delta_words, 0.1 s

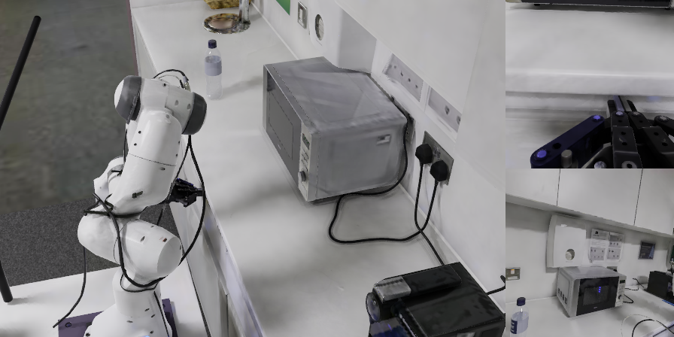R -150 1244 1533, 92 24 31, 32 -2 -95, 0. Camera 1201, 0 60 80, 100 0 0

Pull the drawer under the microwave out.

R right 1 down 21 away 3 tipaway 1 cw 1 tipleft 2
